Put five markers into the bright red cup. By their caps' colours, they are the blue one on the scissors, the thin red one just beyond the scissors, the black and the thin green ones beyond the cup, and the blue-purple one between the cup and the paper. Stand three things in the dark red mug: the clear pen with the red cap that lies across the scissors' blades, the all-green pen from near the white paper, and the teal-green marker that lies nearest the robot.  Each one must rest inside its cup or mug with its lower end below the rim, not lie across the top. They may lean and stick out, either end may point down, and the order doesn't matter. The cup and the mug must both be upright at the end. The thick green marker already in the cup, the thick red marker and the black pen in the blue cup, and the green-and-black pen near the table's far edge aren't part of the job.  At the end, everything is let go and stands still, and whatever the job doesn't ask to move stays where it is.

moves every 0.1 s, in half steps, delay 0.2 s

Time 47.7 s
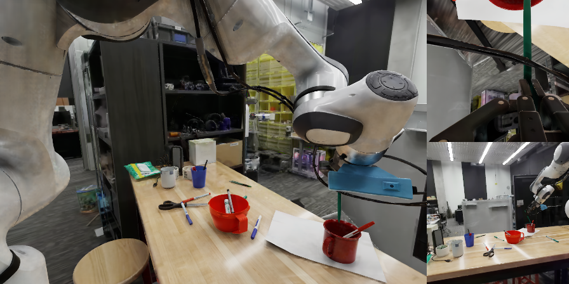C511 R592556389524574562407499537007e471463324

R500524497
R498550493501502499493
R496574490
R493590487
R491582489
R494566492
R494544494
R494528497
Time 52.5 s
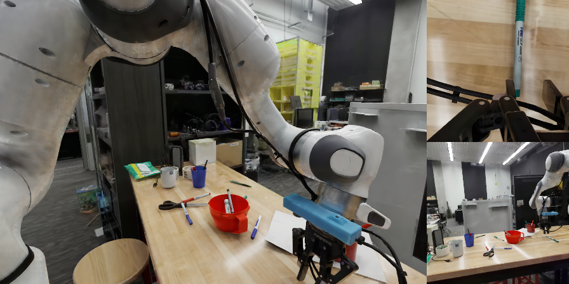C511 R552597347467593486451496587034e476468334

R494494477486506506500
R494494477487506504500
R494494477487506504500
R494496483490504504500
R497498489493502502500
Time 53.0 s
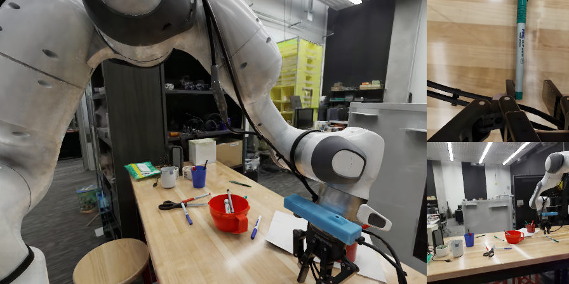C511 R552597345466592484452498588034e477469334

R499500496
hold
hold
hold
hold
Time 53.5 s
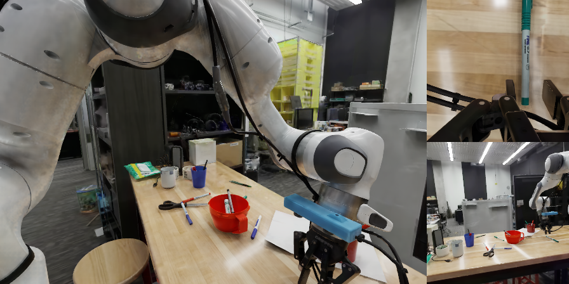C511 R552597344464591480453501588034e477470334

hold
R497504500
R494510500501502501500
R493516499
R490520499
R489522500
R490522502
R492522503
R494524503
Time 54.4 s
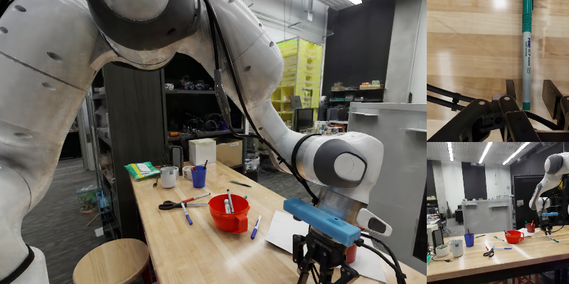C511 R551599343463591480453501588034e478470334

R496524504
R499524504504502496500
R500524506504502496500
R502524507504502496500
R503524506504502496500
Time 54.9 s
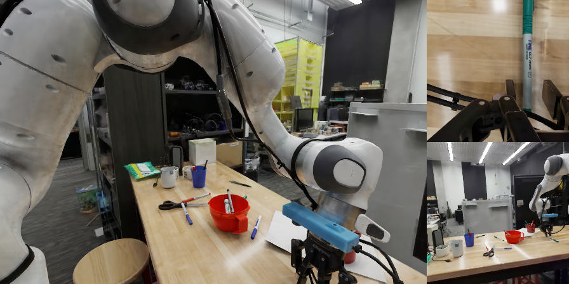C511 R550602343462590479453500588034e479471335

R503524506506502494500
R504524507506502494500
R504522507506502494500
R503522506506504494500
R500500500500500500500
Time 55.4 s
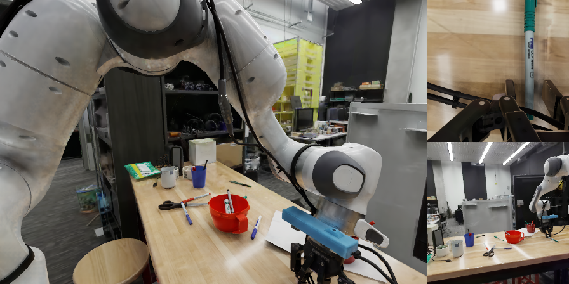C511 R549604343462590479453500588034e480473335

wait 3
R500500500500500500466
R500500500500500500466
R500500500500500500470
R500500500500500500480
R500502500500500500490
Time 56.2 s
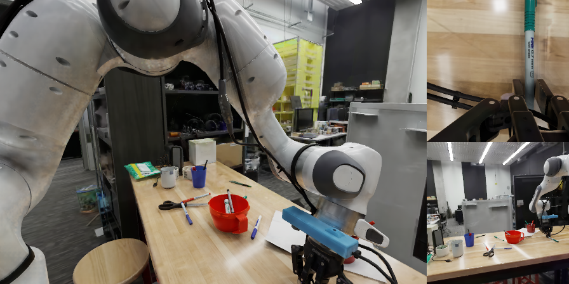C511 R550604343462590479453501588015e480473335

R500502500500500500493
R500502500500500500493
R503478506507496496493
R509456511513494493493
R526426528524486484493
R539400543533480477493
R546392558543476472493
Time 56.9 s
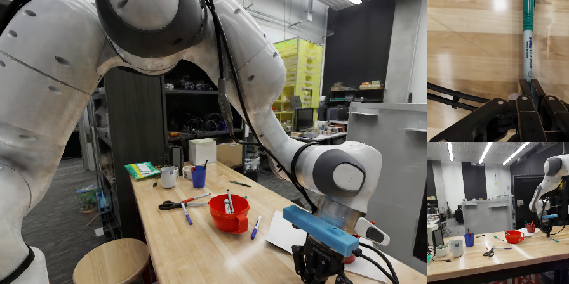C511 R551602343463591479452500588008e479472335

R544394564546474469493
R541404561546474469493
R538414559546472469493
R537422557545472468493
R538424556545472468493
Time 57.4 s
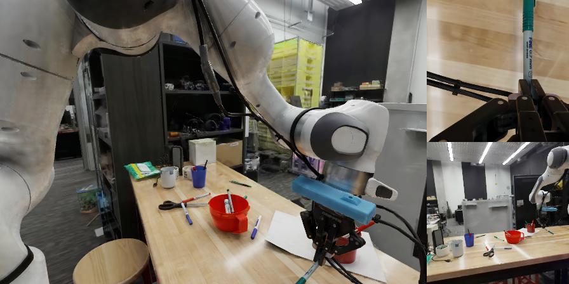C511 R561585353479598495440491580008e471464331

R539426554543472467493
R539424554542472465493
R542424554542474462493
R542424554539474462493
R545426554539474462493
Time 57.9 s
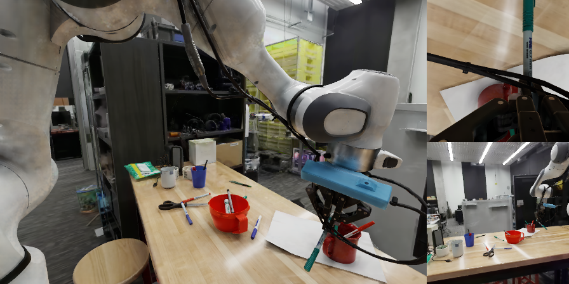C511 R570572364495598517427485566008e466460328

R549426556537474461493
R556428557536474460493
R563428561536476460493
R566440558532480461493
R563454552526484467493
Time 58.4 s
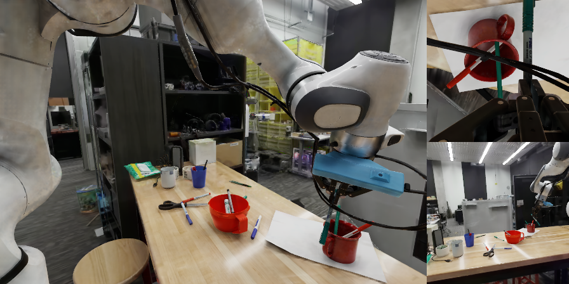C511 R579560375510591540415487551008e464459327

R559472543521488473493
R554482536517490477493
R551488527515492478493
R541490518511494483493
R536498509510496484493
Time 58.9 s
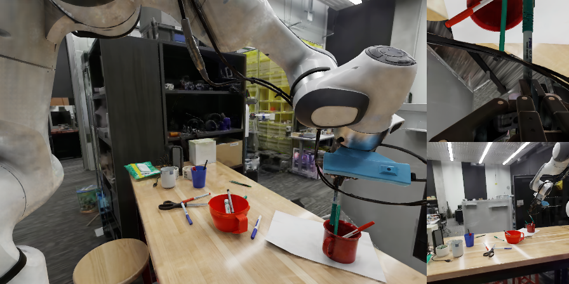C511 R587553385518583553409493541008e466460327

R531502505508498486493
R530506506510498484493
R528508505510498484493
R528508505508498486493
R527508504508498486493
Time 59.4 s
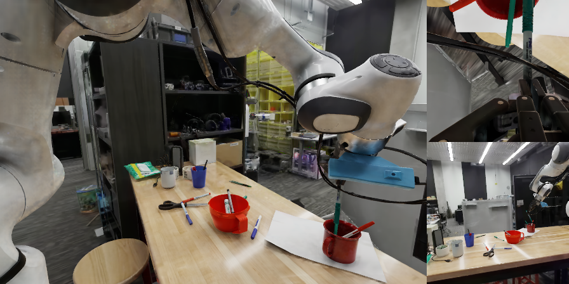C511 R590554387519580557408495538008e469462327

R526502502507500487493
R523496500505500489493
R520494497504500490493
R517490497504500490493
R517492497504500490493
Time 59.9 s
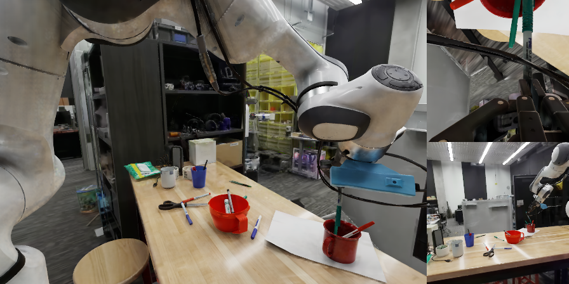C511 R591557388520578559407496537008e471463327

R514492497504502490493
R513494496504502493493
R508498497
hold
hold
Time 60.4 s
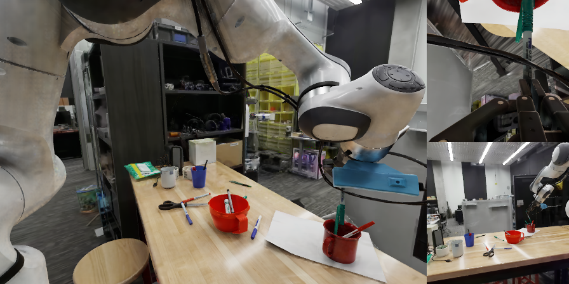C511 R593555388523576560407499537008e471463326

hold
hold
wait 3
R496524496
R494548492497500500493
R491568489
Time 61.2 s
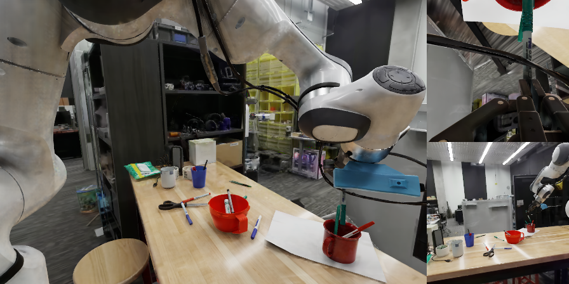C511 R594555388524576561407499537008e472464326

R491580486
R493570490
R494556492
R497536494
R497522494
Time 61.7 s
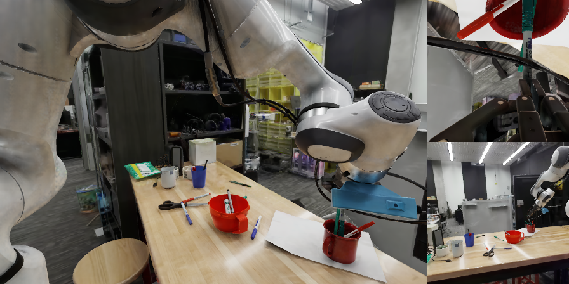C511 R593567386524576560407500538008e475466326

R497512497
R497506497
R496506499500500500527
R496506499500500500527
R496502499500500500525
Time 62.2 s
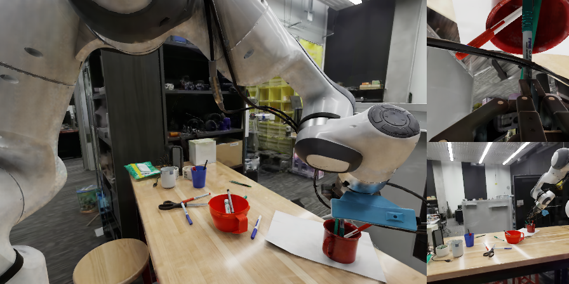C511 R593571385524576560407500538008e476467326

R496500499500498500515
R489478497493498502505
R479458496486500506500
R455448509476500510500
R430444524468500513500
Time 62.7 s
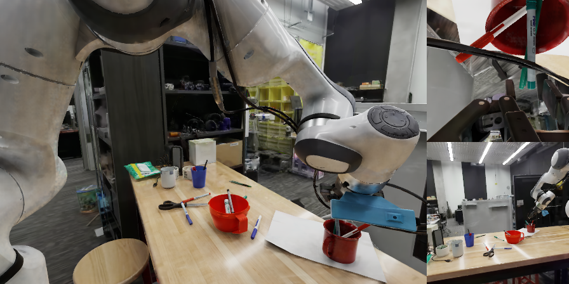C511 R593572385524576560407500538035e476468326

R419452530468502516500
R405472536465502519500
R400492532461504521500
R416502519466504518500
R417514520465504519500
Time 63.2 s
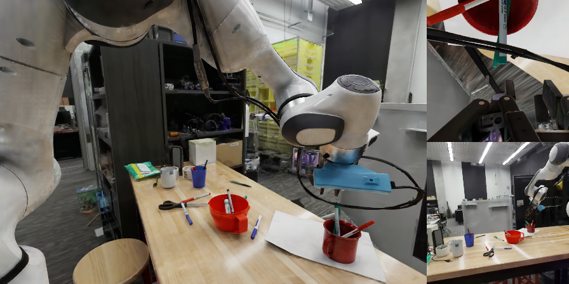C511 R584564393520586546407502536035e469463331

R417520520461506521500
R434518508466506518500
R434520517464506518500
R434524520458506518500
R451518508464508515500
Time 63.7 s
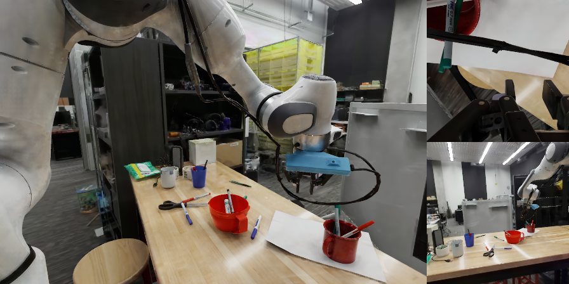C511 R571568402511595529406500535035e465461337

R455524518461508515500
R457534522459508516500
R472532512465508513500
R471538519461508512500
R466544520456508514500
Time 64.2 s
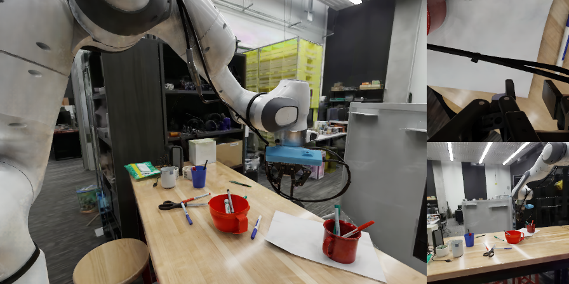C511 R559573408502599510406498535035e464463342

R476534513462508511500
R475540520461508509500
R475544520458508509500
R480538515459508508500
R483542514461508506500
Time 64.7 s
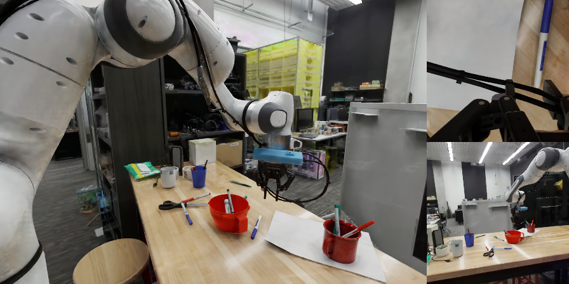C511 R550581415493599492407496535035e468469351

R489542512463508504500
R493538504466506504500
R499532501469506501500
R501524499472506501500
R508510491476508496500
